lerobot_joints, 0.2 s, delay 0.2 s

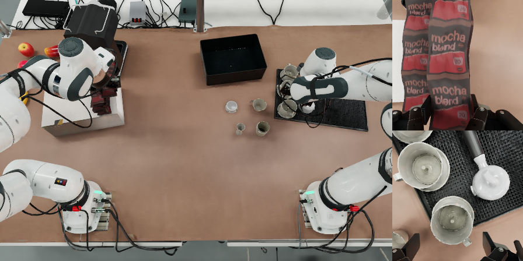R joints 21 -2 -8 -150 0 148 45, 424 -429 107, 0 0 -100, -53 -85 0, 89. L joints -12 -31 -10 -153 2 133 -32, 394 392 274, 22 3 -97, 16 -99 0, 57. Camera -191 18 1187, 40 1 -92, 0 -100 -1
{"right_j1.pos": 20.5, "right_j2.pos": -2.4, "right_j3.pos": -8.1, "right_j4.pos": -149.5, "right_j5.pos": 0.1, "right_j6.pos": 148.1, "right_j7.pos": 45.0, "right_grip.pos": 100, "left_j1.pos": -12.1, "left_j2.pos": -31.5, "left_j3.pos": -10.4, "left_j4.pos": -152.9, "left_j5.pos": 1.8, "left_j6.pos": 133.2, "left_j7.pos": -31.7, "left_grip.pos": 63}

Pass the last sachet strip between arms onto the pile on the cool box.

{"right_j1.pos": 20.4, "right_j2.pos": -2.4, "right_j3.pos": -8.0, "right_j4.pos": -149.5, "right_j5.pos": 0.1, "right_j6.pos": 148.1, "right_j7.pos": 45.0, "right_grip.pos": 100, "left_j1.pos": -12.1, "left_j2.pos": -30.4, "left_j3.pos": -10.4, "left_j4.pos": -152.3, "left_j5.pos": 1.9, "left_j6.pos": 133.4, "left_j7.pos": -31.6, "left_grip.pos": 18}
